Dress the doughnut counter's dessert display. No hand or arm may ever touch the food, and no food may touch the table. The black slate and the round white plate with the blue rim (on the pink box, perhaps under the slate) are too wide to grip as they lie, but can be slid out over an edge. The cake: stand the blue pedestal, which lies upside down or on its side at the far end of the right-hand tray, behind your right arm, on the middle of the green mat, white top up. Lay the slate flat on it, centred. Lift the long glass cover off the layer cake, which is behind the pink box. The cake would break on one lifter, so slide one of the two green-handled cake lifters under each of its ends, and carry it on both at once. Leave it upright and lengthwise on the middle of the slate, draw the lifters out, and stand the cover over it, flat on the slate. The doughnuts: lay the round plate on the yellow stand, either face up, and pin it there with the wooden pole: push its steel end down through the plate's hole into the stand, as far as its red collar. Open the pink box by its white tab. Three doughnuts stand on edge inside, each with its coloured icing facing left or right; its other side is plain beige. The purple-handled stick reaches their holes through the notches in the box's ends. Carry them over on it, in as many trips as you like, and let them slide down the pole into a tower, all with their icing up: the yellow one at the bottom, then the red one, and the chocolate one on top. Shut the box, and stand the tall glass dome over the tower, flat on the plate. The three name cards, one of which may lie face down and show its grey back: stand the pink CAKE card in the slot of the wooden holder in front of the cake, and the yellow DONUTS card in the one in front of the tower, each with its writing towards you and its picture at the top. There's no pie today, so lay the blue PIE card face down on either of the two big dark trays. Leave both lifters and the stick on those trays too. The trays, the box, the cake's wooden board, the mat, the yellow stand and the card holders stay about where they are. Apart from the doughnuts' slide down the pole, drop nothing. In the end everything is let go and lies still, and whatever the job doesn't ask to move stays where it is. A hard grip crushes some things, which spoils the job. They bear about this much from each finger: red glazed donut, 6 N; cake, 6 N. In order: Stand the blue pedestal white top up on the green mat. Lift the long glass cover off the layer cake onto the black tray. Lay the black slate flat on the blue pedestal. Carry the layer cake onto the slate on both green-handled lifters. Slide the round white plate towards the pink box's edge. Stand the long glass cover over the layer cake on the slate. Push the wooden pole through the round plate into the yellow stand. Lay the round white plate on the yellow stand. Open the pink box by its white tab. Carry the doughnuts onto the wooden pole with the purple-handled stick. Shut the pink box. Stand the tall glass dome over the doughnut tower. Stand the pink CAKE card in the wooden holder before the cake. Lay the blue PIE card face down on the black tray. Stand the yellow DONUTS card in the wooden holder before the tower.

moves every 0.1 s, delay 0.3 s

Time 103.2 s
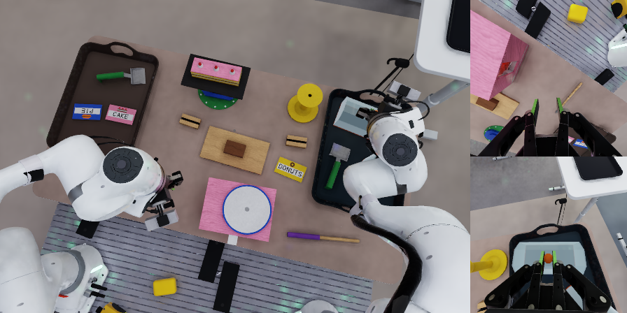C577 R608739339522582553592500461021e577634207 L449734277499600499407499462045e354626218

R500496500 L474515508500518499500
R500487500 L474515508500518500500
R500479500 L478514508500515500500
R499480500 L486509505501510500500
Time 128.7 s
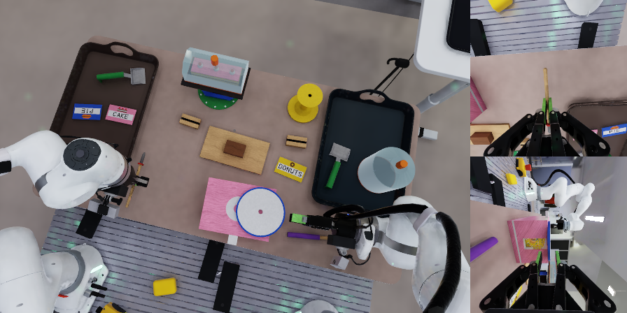C577 R539733258401500517500400500035e581630194 L423747285499600499403500525007e337631219

R486499503
R490500503
R494501502
R495501500
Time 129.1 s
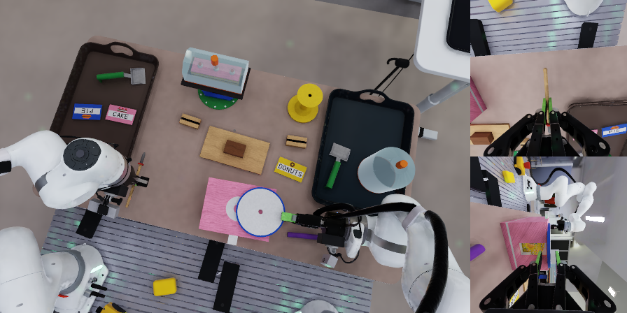C577 R531733259401500517500400500035e579630194 L423747285499600499403500525007e337631219

R498500500
hold
R500500500500500499465
R500500500500500499465
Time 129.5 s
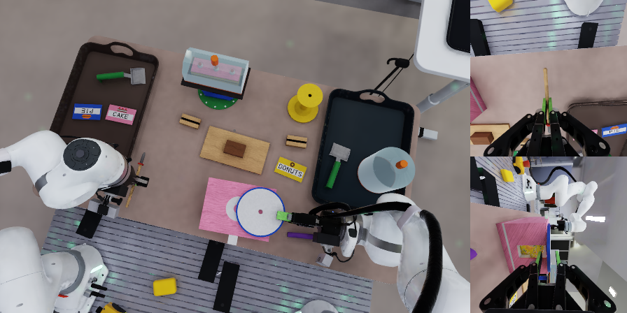C577 R529733260401500517500400500035e578629193 L423747285499600499403500525007e337631219

R499500500500500500468
R499500500499500500478
R500501500500500500488
R501501500500500500492
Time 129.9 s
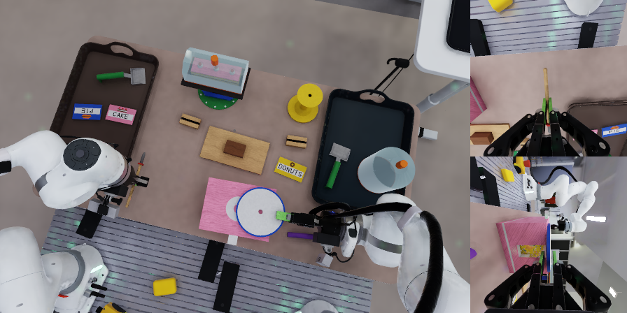C577 R529733260401501517499400500017e578629193 L423747285499600499403500525007e337631219

R501501500500500500492
R500501500500500500492
R500500500
R500499500
R500493500
R500488500
R500482500
R500481499
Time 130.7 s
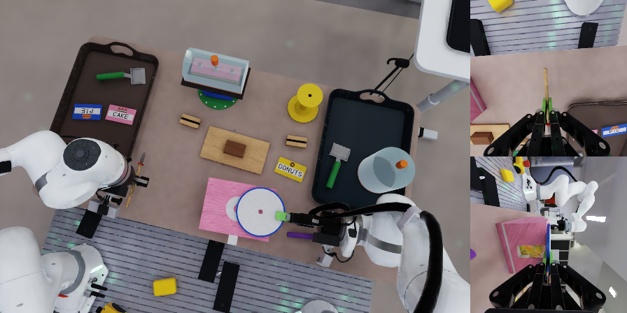C577 R529733260401501517499400500008e578629192 L423747285499600499403500525007e337631219

R500484499
R499487499
R499493498
R499497498
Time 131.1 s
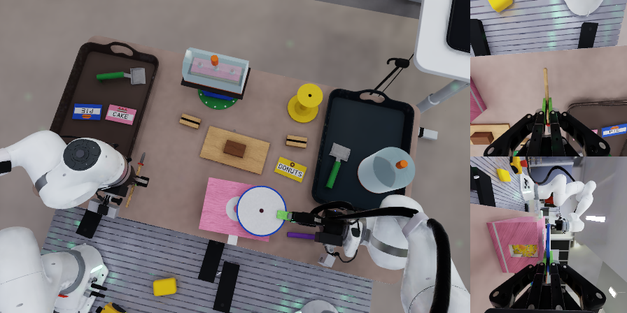C577 R529727260401501517499400500008e578628186 L423747285499600499403500525007e337631219

R500498499
R500498500
R500497500
R500498499
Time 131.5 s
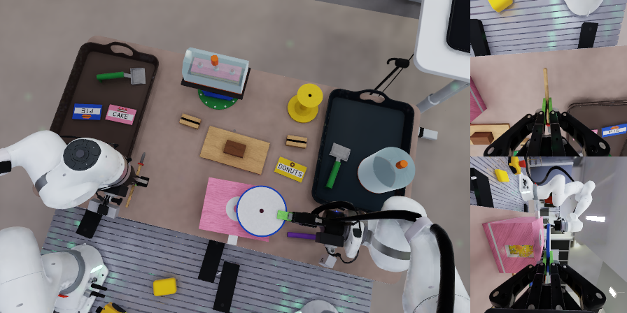C577 R529725260401501517499400500008e577628182 L423747285499600499403500525007e337631219

R500498499
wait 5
R502495504
R503490508
R507479517500499500492
R510473523
R514465530
R515462533499499499492
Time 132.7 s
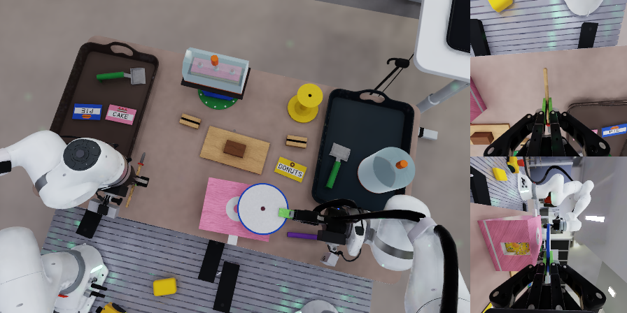C577 R530721262401501517499400500008e577627181 L423747285499600499403500525007e337631219

R515460534
R514461534500498500492
R513469533
R514475535500498500492
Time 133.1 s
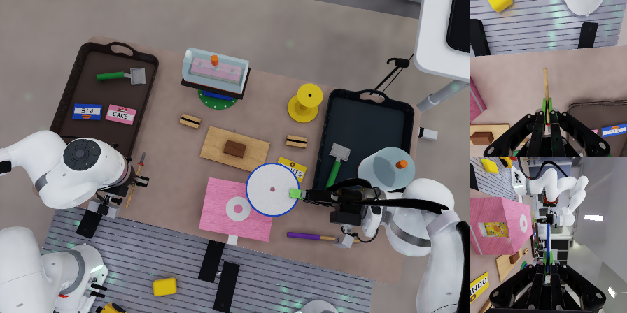C577 R536706275401501516499400500008e577627179 L423747285499600499403500525007e337631219

R514485535
R513490533
R513498532
R512500532500499501492
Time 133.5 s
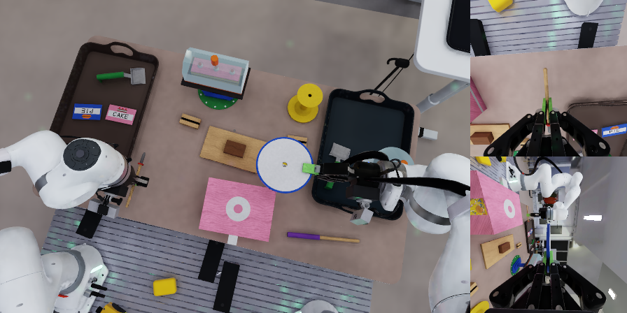C577 R542693288401502514498400500008e578628185 L423747285499600499403500525007e337631219

R513500532
R513501532500498500492
R513500532
R512500533
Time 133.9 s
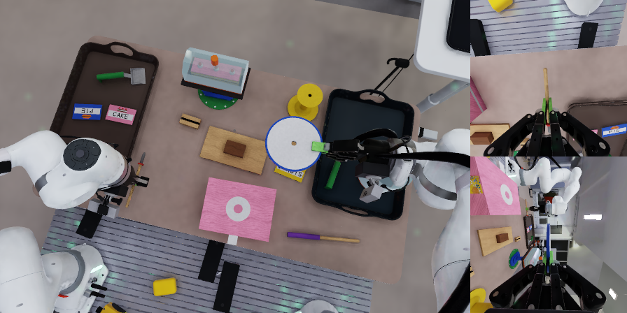C577 R547692301401502513498400500008e579631197 L423747285499600499403500525007e337631219

R512501532500499501492
R512502531
R512507530500498500492
R510511528
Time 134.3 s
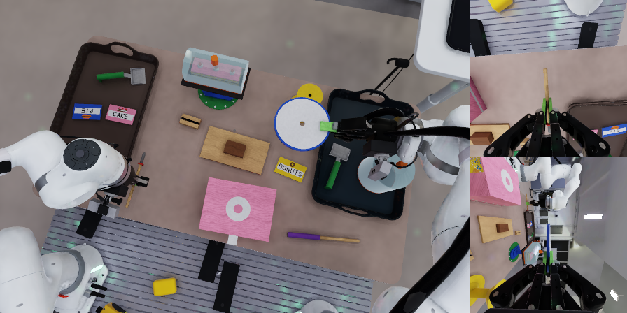C577 R553692314401502512498400500008e581636210 L423747285499600499403500525007e337631219

R508517525
R508520524
R508523523
R508524523500498501492
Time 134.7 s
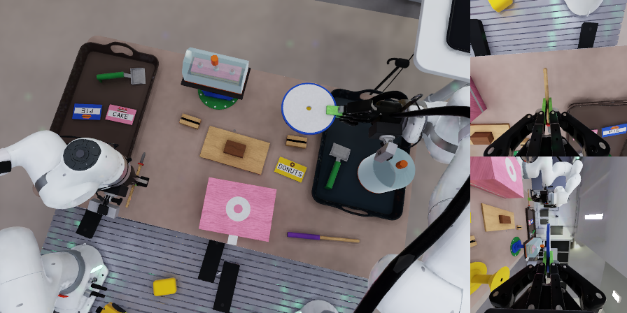C577 R558696325401503510497400501008e584643222 L423747285499600499403500525007e337631219

R508524522
R508524523
R508523523
R507523523
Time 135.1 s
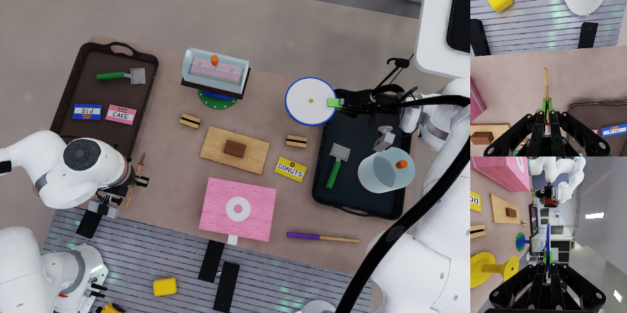C577 R561704333400503509497400501008e587651230 L423747285499600499403500525007e337631219

R507524523
R506523521500499501492
R503513513
R502511510
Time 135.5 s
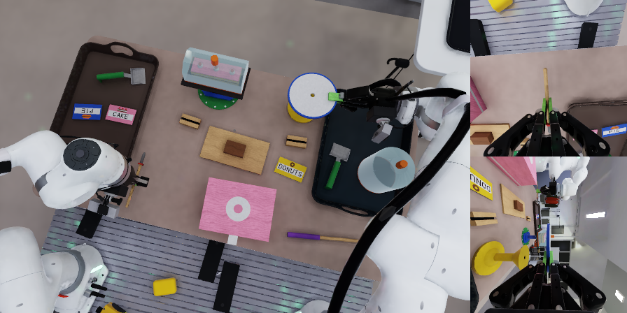C577 R566716343400503509497400501008e591663240 L423747285499600499403500525007e337631219

R502511509
R502515510
R500511508501499501492
R499507505
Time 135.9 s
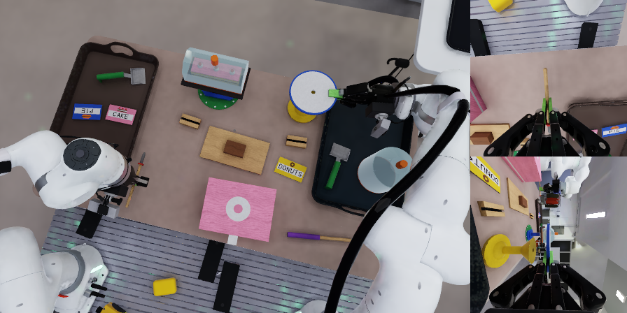C577 R568722348400503508497400501008e594672244 L423747285499600499403500525007e337631219

R499506504
R500509503
R499509503
R499507503
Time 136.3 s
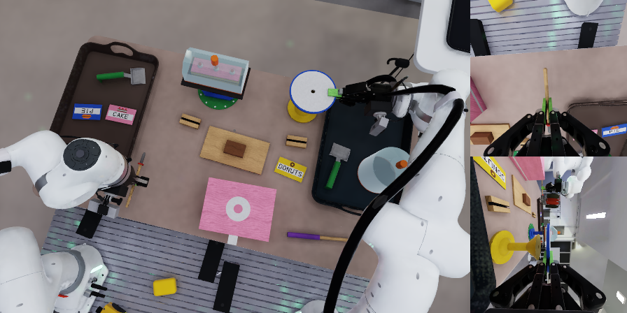C577 R568726350400502507498400501008e595677246 L423747285499600499403500525007e337631219

R498506503
R498507502
R498506502
R498503502
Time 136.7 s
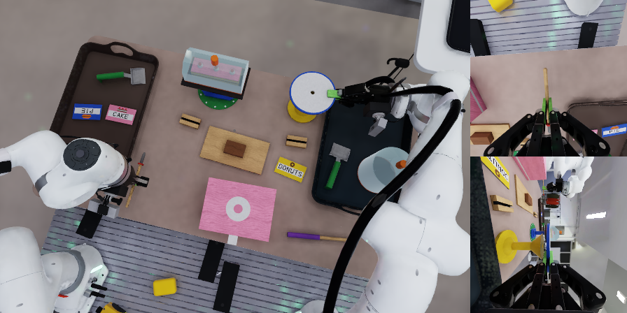C577 R569729350400502507498400501008e596679247 L423747285499600499403500525007e337631219

R498501502
R498501501
R498502501
R498501501
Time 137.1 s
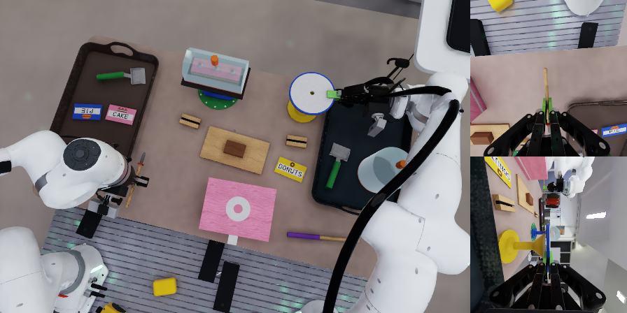C577 R569730350400502507498400501008e596680247 L423747285499600499403500525007e337631219

R499501501
hold
hold
hold
hold
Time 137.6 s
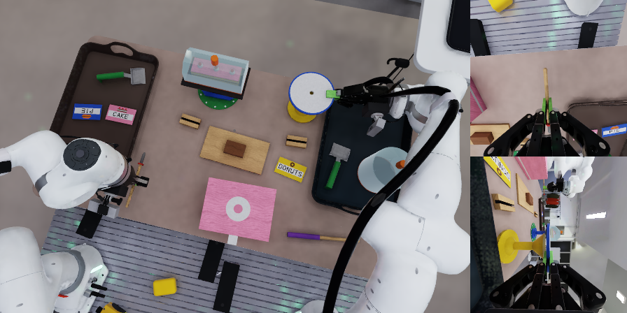C577 R568730351400502507498400501008e596680248 L423747285499600499403500525007e337631219

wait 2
R500501500
R500502500
R500503500
R499504500
R499505500
R500505500
R500504500
R500502500
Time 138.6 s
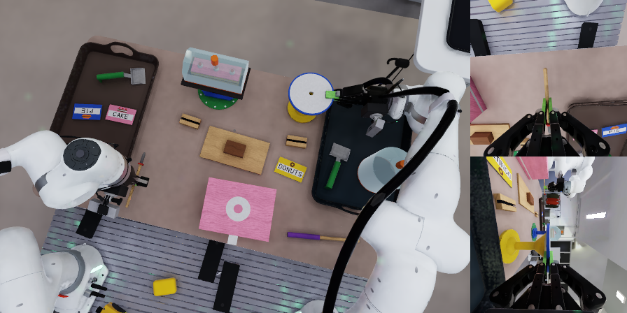C577 R568732351400502507498400500008e596681248 L423747285499600499403500525007e337631219

hold
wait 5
R500501500500500499517
R500501500500500499517
R500501500500500500516
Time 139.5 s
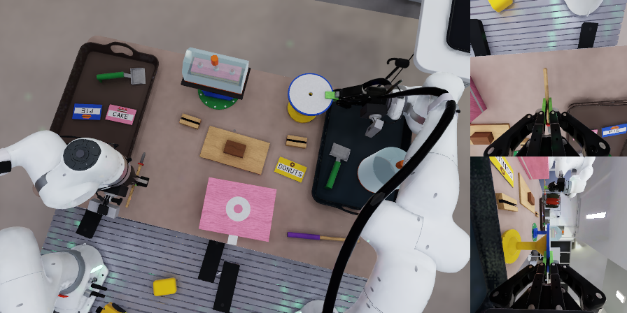C577 R568733351400502507498400500008e596682248 L423747285499600499403500525007e337631219

R499498500501500501507
R503498500
R506499499
R513499498
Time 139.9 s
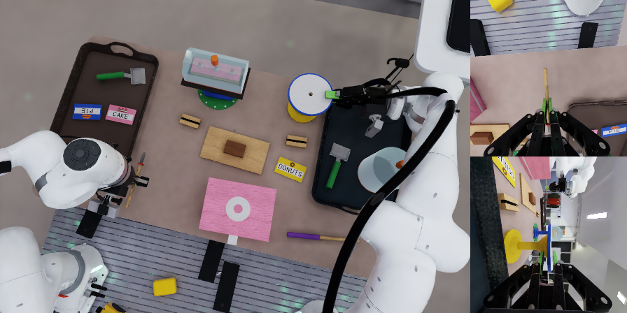C577 R568733351400502507498400500025e596682248 L423747285499600499403500525007e337631219

R517500498
R520496498
R521493498
R518482498
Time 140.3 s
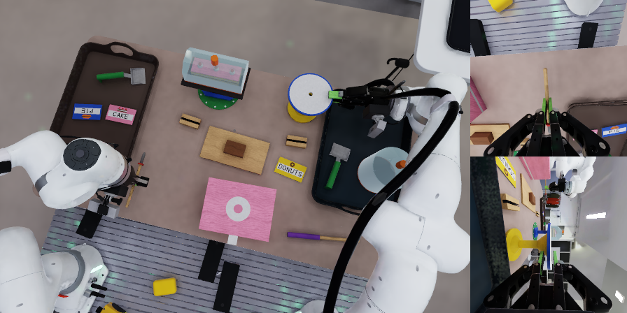C577 R571733350400502507498400500025e597683248 L424747285499600499403500525007e337631219

R515474498
R509467499
R505466499
R502475499
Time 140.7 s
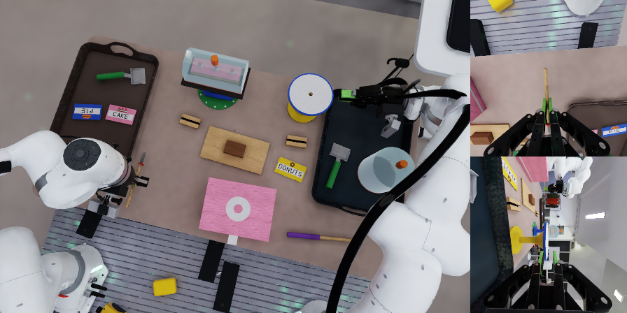C577 R580728350400502507498400499025e602684247 L423747285499600499403500525007e337631219

R502484499
R501494499
R501498499
hold
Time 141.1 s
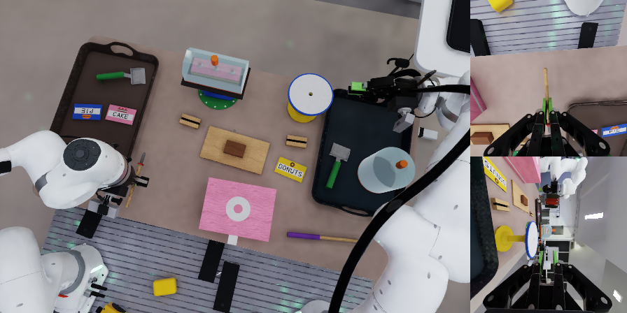C577 R582716350400502507498400499025e603680245 L424747285499600499403500525007e337631219

hold
L502497501502498500493
L505493502503496500493
L510484505506492501493
L513477508507489502493
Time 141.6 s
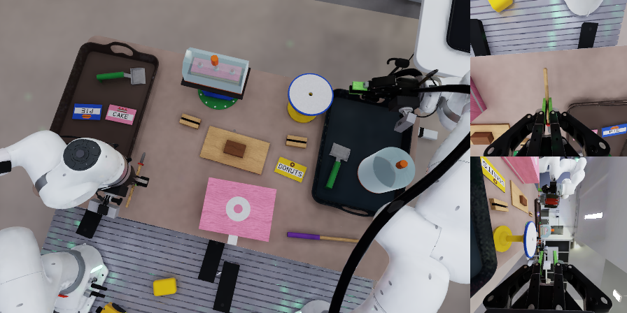C577 R582715350400502507498400500025e603680245 L424747285500600500403500524007e337631218

L517470510509487502493
L519468512510485502493
L519468512511484502493
L520468512511484503493
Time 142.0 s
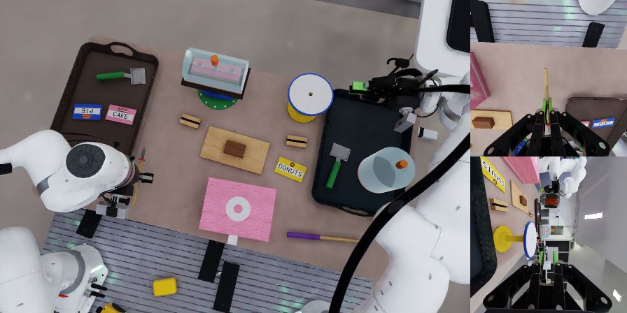C577 R582715350400502507498400500025e603680244 L429739287499600508401498511007e339631216

L520468512511484502493
L520469513511484501493
L520471513512485499493
L521472513512485498493
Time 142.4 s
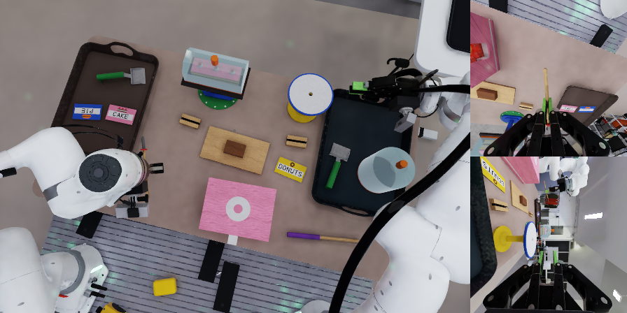C577 R582715349400502507498400500025e603680244 L437726292493597522401496487007e345629214

L521472512512485497493
L521472513512485497493
L521474513513486496493
L522477513513486496493
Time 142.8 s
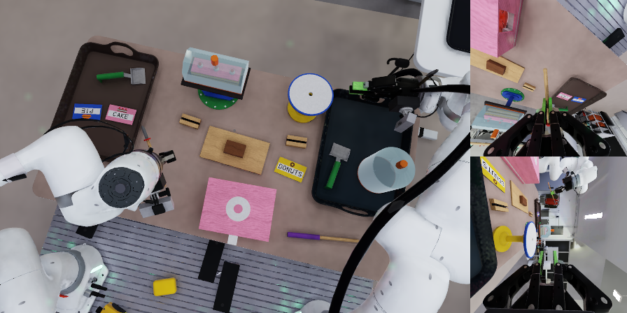C577 R582715349400502507498400500025e603680244 L447714297489593536407503464007e352627213

L522483513513487494493
L523487514512487493493
L523494514512488492493
L524497514513489492493
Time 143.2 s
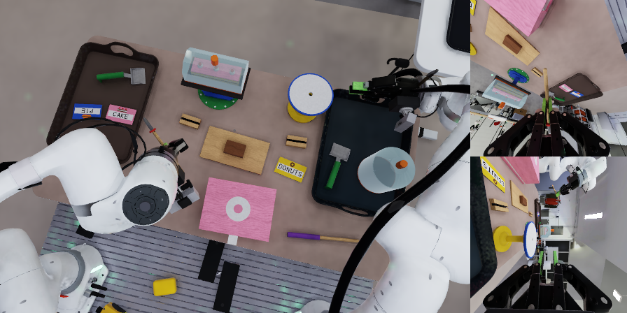C577 R582715349400502507498400500025e603680244 L456703302486586549417517447007e360625213

L525499513513489491493
L524498513513489490493
L524497515513490489493
L524499514513490489493
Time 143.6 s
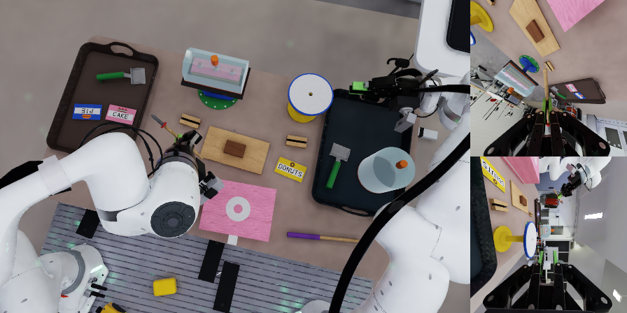C577 R582715349400502507498400500025e603680244 L466701307487578562430537438007e368625216

L525499514512491488493
L526498514511492487493
L525497514511493486493
L525498514512494486493
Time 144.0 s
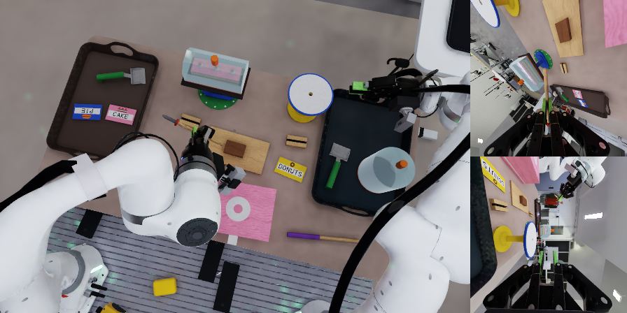C577 R582715349400502507498400500025e603680244 L476701312488568573448558437007e376625219

L526498514511494485493
L526498514510494484493
L525497515509496484493
L526498514509497484493
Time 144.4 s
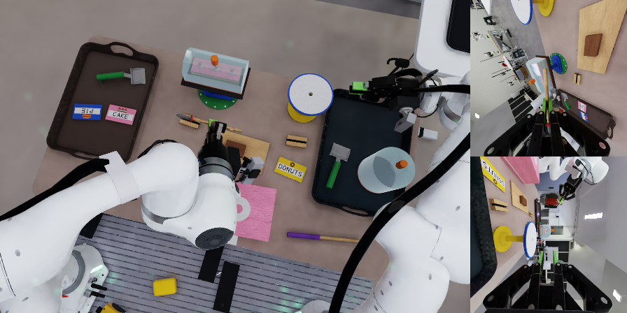C577 R582715349400502507498400500025e603680244 L487701317493557582469577444007e384626224

L526499513509497483493
L527498514508497482493
L527498513507498482493
L526497513507498482493
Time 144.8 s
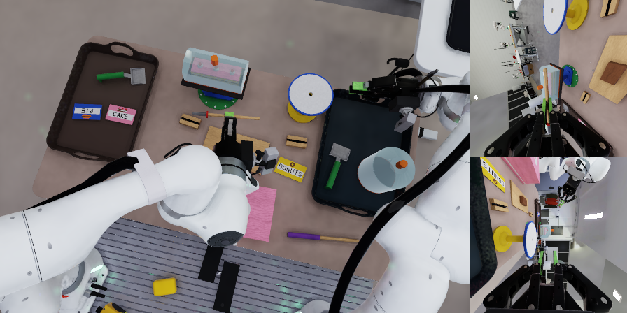C577 R582715349400502507498400500025e603680244 L497701323500547588493588453007e391628229

L526498513506499482493
L526498513506500482493
L526497514505501481493
L526498514504501481493
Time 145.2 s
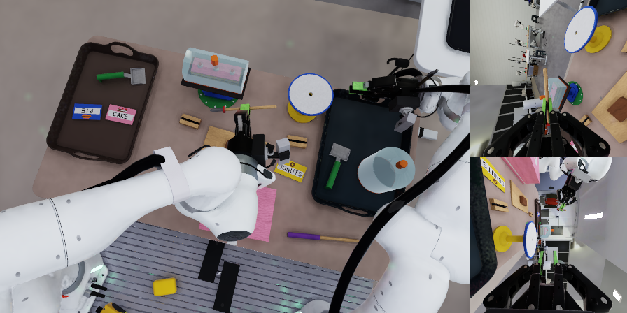C577 R582715349400502507498400500025e603680244 L508701328508537592519591462007e398631233

L527499513503502482493
L527498513503502481493
L526499513502502481493
L526500513502502481493
